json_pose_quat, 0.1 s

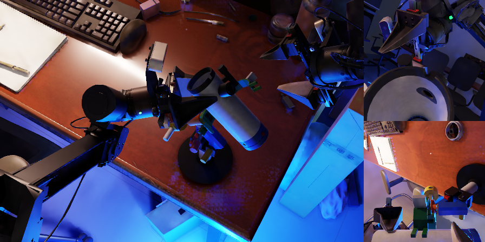R 425 -146 292, 35 67 -66, -41 -53 -75, 71. L 382 -28 295, 6 -97 22, -91 4 42, 56. Camera 2 -4 879, 48 4 -88, 2 -100 -3
{"right": {"position": [0.425, -0.146, 0.292], "rotation": [0.406, -0.870, 0.269, -0.073], "gripper": 0.071}, "left": {"position": [0.382, -0.028, 0.295], "rotation": [0.648, 0.538, -0.314, 0.438], "gripper": 0.056}}

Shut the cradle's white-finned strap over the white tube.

{"right": {"position": [0.424, -0.143, 0.287], "rotation": [0.374, -0.893, 0.239, -0.071], "gripper": 0.072}, "left": {"position": [0.382, -0.023, 0.286], "rotation": [0.649, 0.536, -0.321, 0.434], "gripper": 0.015}}
